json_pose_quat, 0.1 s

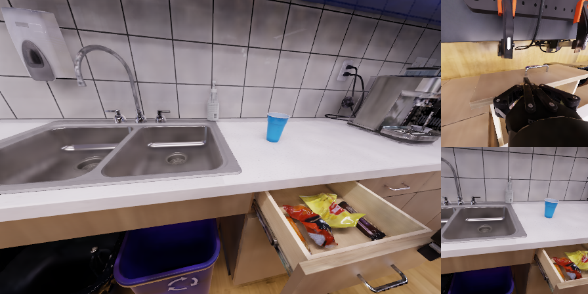R 296 -75 129, 7 31 -95, 4 95 31, 0. Camera 250 410 441, 86 -23 -46, -24 -97 5
{"arm": {"position": [0.296, -0.075, 0.129], "rotation": [0.030, 0.023, 0.987, 0.158], "gripper": 0.000}}

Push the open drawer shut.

{"arm": {"position": [0.362, -0.080, 0.113], "rotation": [0.091, 0.041, 0.973, 0.207]}}
